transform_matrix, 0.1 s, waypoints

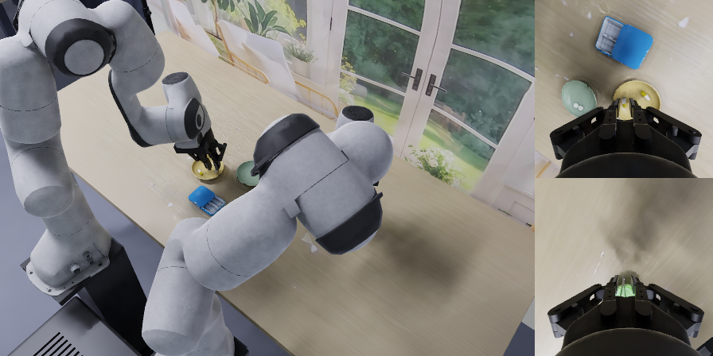R 522 -250 68, 0 0 -100, -84 -54 0, 26. L 418 138 41, 11 -17 -98, -46 86 -20, 20. Camera -221 -588 1122, 50 40 -77, 62 -78 0
right matrix: 0.537 -0.844 -0.003 0.522 -0.844 -0.537 -0.001 -0.250 -0.001 0.003 -1.000 0.068; gripper: 0.026
left matrix: -0.881 -0.461 0.106 0.418 -0.473 0.864 -0.173 0.138 -0.012 -0.202 -0.979 0.041; gripper: 0.020

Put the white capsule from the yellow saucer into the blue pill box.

right matrix: 0.511 -0.860 -0.003 0.525 -0.860 -0.511 0.012 -0.250 -0.012 -0.003 -1.000 0.064
left matrix: -0.881 -0.462 0.100 0.424 -0.473 0.862 -0.182 0.137 -0.003 -0.207 -0.978 0.023
